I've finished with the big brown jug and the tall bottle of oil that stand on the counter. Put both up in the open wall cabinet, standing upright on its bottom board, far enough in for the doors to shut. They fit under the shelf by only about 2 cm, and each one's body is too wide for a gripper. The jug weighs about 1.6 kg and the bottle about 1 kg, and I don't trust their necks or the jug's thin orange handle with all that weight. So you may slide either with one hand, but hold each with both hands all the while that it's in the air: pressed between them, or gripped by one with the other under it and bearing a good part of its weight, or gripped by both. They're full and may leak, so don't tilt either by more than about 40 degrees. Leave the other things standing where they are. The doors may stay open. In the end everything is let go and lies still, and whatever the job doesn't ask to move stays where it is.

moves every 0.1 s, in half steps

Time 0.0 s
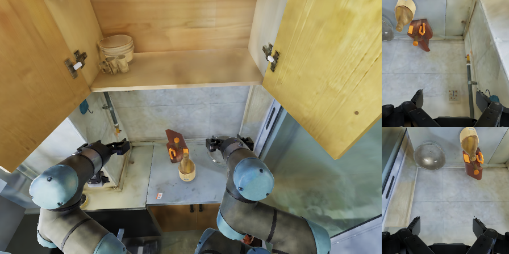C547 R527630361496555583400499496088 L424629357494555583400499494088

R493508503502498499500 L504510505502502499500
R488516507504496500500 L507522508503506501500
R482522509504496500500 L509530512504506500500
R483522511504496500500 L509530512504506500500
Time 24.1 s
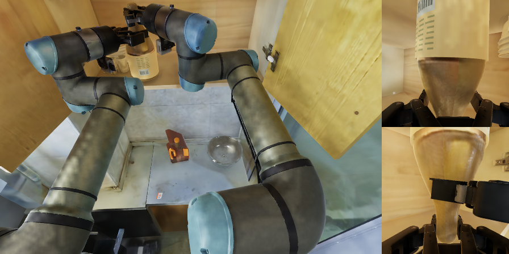C547 R449540418430500571429500430033 L454555419550513586414500550071

R499502507 L497504510
R498502505 L497504508
R499502507 L497504510
R497502508 L497506510
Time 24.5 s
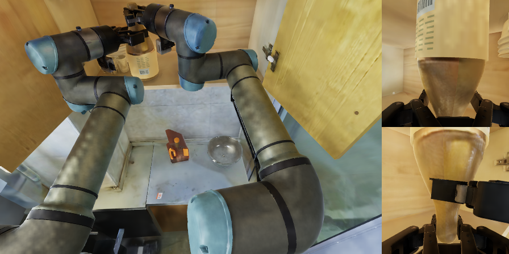C547 R449540419430500571429500430033 L453555420550512586414500550071

R498502505 L497506508
R497502503 L498506505
L498506505
L498506505
L500506504
L500506504
L500506504
L500506504
L500506504
R501502502499500498529 L500506504498498501517
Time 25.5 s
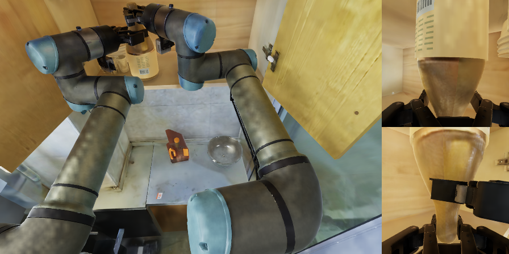C547 R448540420430500571429500430033 L453555420550512586414500550071

R501502502499500498529 L500506504498498501517
R500502500500500500529 L499506503498500501517
R500500500500500500519 L501502502500500500512
R500502500500500500506
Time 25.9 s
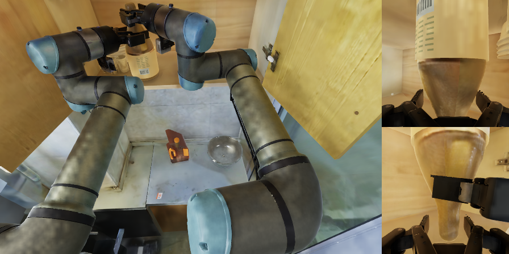C547 R448540420430500571429500430062 L453556421549513586413500550087

hold
hold
hold
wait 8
R507498491 L496500489
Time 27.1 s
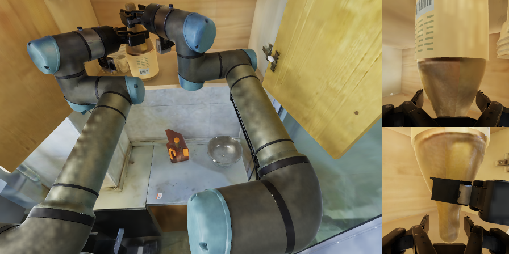C547 R448541420430501571429500430062 L453556421549513586413500549087

R515498483 L491498478
R518498476 L486496469
R518498476 L486496469
R518498476 L486496469
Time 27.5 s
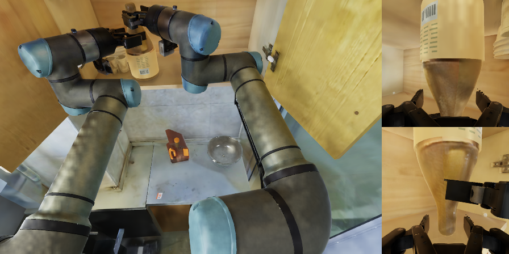C547 R451541416430501571429500430062 L451555416549513586413500549087

R520498475 L486496469
R518500476 L486496469
R518498476 L486496471
R519502477 L491500471500500500495
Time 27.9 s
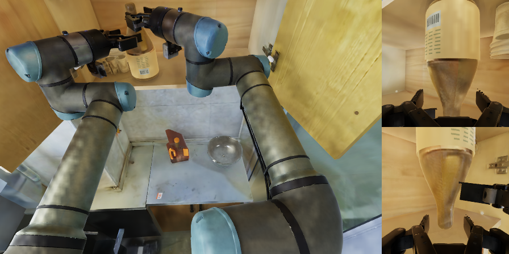C547 R455541411430501571429500430062 L449555410549513586413500549087

R521504477 L493506473500500500495
R520508475500502500500 L497510471
R520506475 L497508471
R520506475500504500500 L497508471
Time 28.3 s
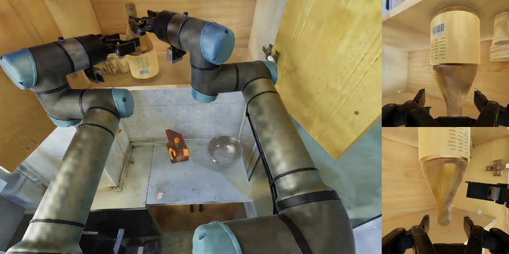C547 R458542407430501572428500430062 L448556405549513586413500549082

R521506477 L498508473
R523506476500504500500 L498508473
R522506479 L498506473498500501500
R521508477500504500506 L499510475498498501493
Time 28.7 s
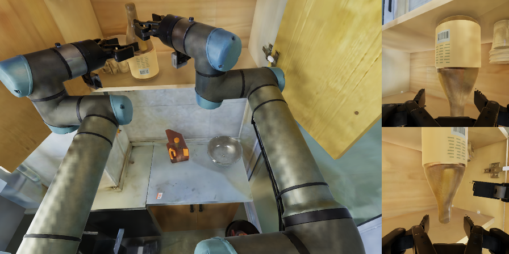C547 R462543403432501573427500432062 L448558401549513586413500549082

R519510477500504500506 L501514476498498501493
R521512477500504500506 L504518479498498501493
R522512479500504500500 L506516476
R522512479500504500500 L506516476
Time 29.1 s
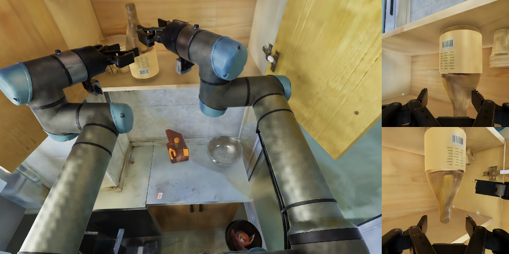C547 R466546398433501575425500433068 L449561397548515586413501548075

R522512479499506498500 L506518476
R522512479 L504516479
R522512479500504500500 L504516479
R519516482500504500500 L504518479499500503494
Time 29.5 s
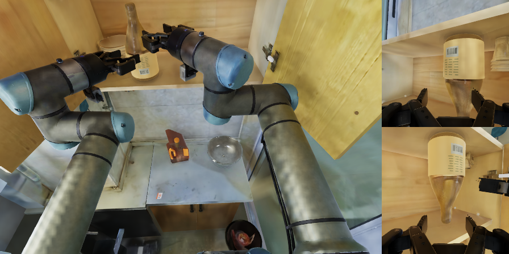C547 R469548395435502576424500435068 L449564393548515586413501548075

R517520483 L505524481499500503494
R516524485500504500500 L506526483498498501494
R517524484500504500500 L505528485
R516522485500506500500 L507526484
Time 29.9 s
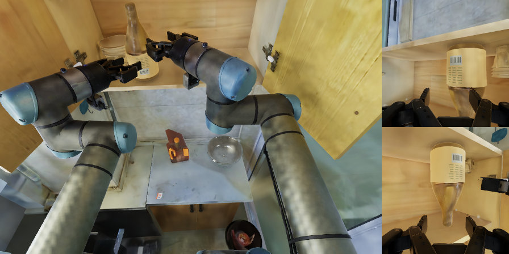C547 R473553392438502578422500438068 L450569390547516587412501548069

R517522484 L505526485
R516522485500504500500 L506524483499500503500
R516522485 L504524483
R513524489500504500508 L504528488499500503495
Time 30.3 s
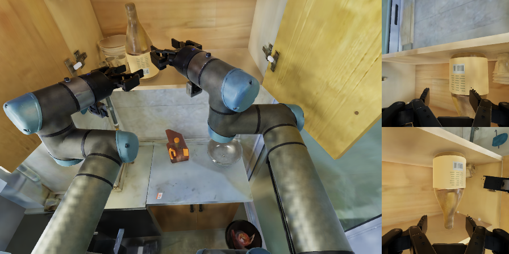C547 R475557389439502580420500439068 L451574387547517587412500548069

R510528492500504500508 L504530494500500500495
R507530495500504500507 L505530496500500500495
R507530495 L505530496
R507530495500502500500 L504530494
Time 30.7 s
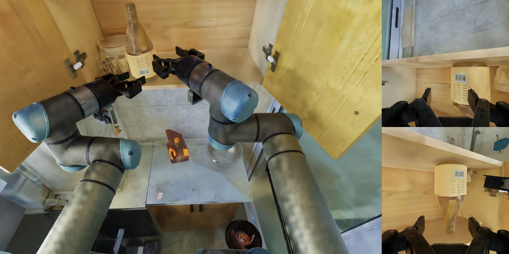C547 R477562388441502581419500441076 L452580386547517587412500548064

R509530494499504498500 L504532494498500501500
R507530495 L504530494
R507528495 L505530496
R505530496500502500500 L506530498
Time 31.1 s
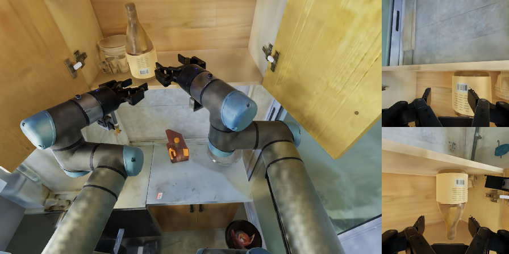C547 R478568387442503582418501442076 L453586385547518586412500548064

R506530498 L504532499
R506530498500504500500 L504530499498500501500
R506530498 L504532499
R506530498 L504532499
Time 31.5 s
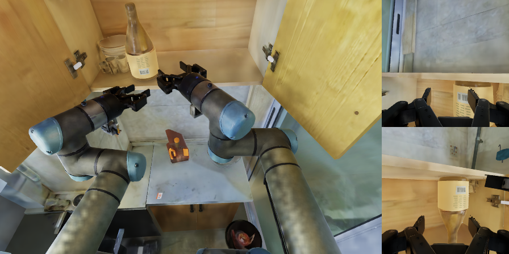C547 R479574387444503583417501444076 L454592385547519586412500548064

R504530499500502500500 L504532499
R504530499 L504532499
R504532499498504501500 L504532500
R506532498498504501507 L504532499498500501492
